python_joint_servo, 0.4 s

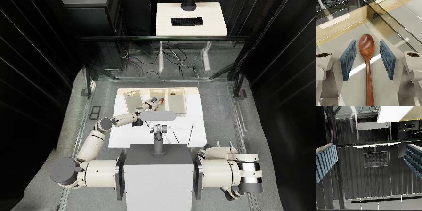R joints -31 114 49 117 -103 132 80, 230 -451 190, 96 -1 -28, 3 100 8, 76. L joints -39 104 39 -47 -58 22 -69, 617 7 105, 62 -41 -67, -55 -84 0, 31. Camera -92 -6 1303, 48 1 -87, 0 -100 -1
right.servo_j([-0.539, 1.992, 0.856, 2.035, -1.800, 2.299, 1.404])
right.gripper.move(0.076)
left.servo_j([-0.677, 1.820, 0.682, -0.821, -1.012, 0.380, -1.197])
left.gripper.move(0.031)

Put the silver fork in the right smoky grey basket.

left.servo_j([-0.682, 1.827, 0.667, -0.819, -1.027, 0.405, -1.218])
left.gripper.move(0.032)
